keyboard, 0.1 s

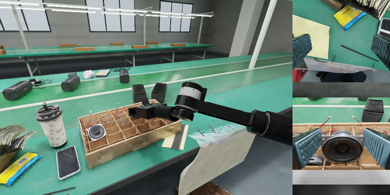R -45 356 616, -44 40 80, 88 1 48, 62. L -494 301 251, -1 96 28, 76 -18 62, 84. Base. Camera 495, 0 43 90, 100 -1 0

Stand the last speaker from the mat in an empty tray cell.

R> f6 x40
